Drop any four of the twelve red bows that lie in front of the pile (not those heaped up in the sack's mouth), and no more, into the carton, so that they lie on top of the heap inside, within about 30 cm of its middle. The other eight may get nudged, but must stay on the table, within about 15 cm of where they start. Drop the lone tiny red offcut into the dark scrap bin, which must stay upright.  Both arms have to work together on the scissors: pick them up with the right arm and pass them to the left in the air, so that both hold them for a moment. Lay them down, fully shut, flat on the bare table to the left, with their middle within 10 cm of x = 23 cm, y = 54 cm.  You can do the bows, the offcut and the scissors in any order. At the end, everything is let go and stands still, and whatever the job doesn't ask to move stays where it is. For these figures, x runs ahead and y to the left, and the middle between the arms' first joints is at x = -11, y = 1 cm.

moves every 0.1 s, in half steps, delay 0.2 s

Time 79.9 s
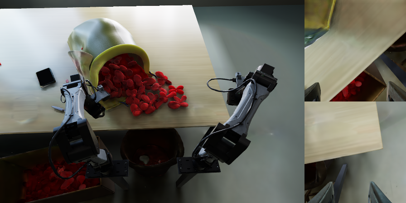C557 R594664357505594534599500486038 L434691362515598517572501431069

L577506513506508499500
L577506513504508500500
L574508512504508498500
L571510515504508500500
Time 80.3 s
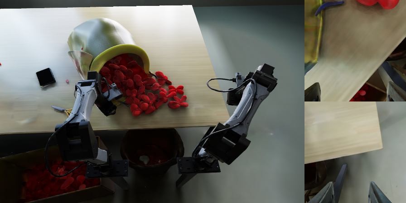C557 R594664357505594534599500486038 L448691366518597518563503422069

L568512519503508501500
L569512520503508501500
L570506527505508502500
L570498531509508500500
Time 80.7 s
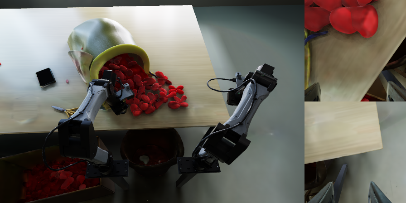C557 R594664357505594534599500486038 L463692368521596517554503416069

L570498531509508500500
L570498531509508500500
L571500533509510500500
L571498533509510500500
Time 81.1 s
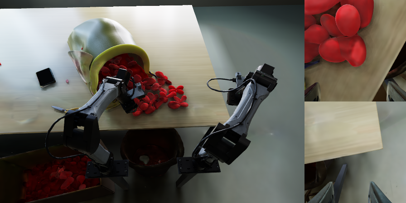C557 R594664357505594534599500486038 L477693371524596517545504411069

L572498535509510500500
L571498533511510499500
L572498535510510498500
L573500534508512498500
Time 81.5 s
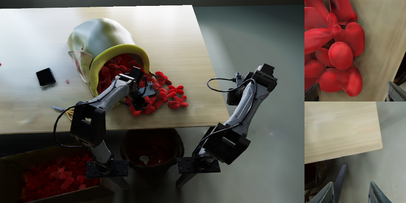C557 R594664357505594534599500486038 L491694375527595516535506406069

L574500536508512498500
L575500533510512498500
L577498532509514496500
L577496532509514496500
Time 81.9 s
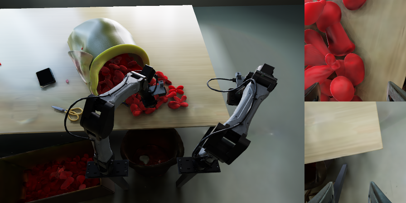C557 R594664357505594534599500486038 L504695379530594515525508404068

L580498533507516497500
L581500530506518495500
L574502525505516496500
L549502515503512496500
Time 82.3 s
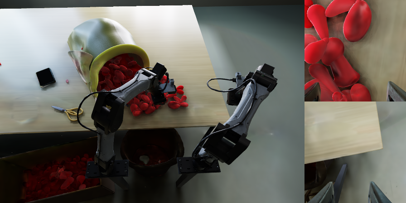C557 R594664357505594534599500486038 L518695384534593516517511402068

L539500513504510498500
L535498512504508498500
L537500513504508498500
L531502510502508499500
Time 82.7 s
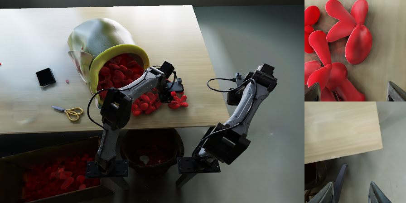C557 R594664357505594534599500486038 L527695387537592515509512401068

L526504508502506499500
L519502509
L519500507502504499500
L517500508
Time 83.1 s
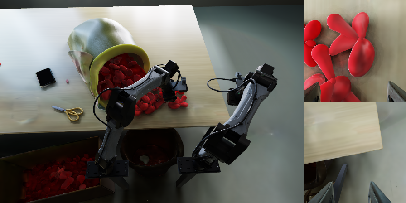C557 R594664357505594534599500486038 L533695388538591514505513401068

L517502508501504497500
L516502506
L509502505
L506502504
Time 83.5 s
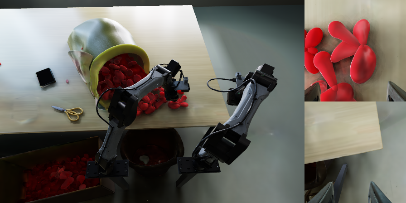C557 R594664357505594534599500486038 L536695389539591514503514401068

hold
hold
hold
hold
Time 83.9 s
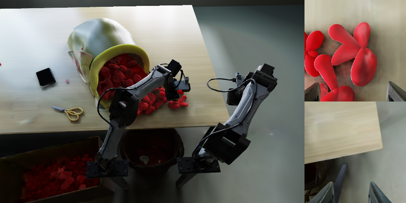C557 R594664357505594534599500486038 L536695390540591514503514401068

L502524499498506505500
L505546496497508508500
L504570494494512510500
L501584493492512511500
L500590496494508510500
L498592496494506510500
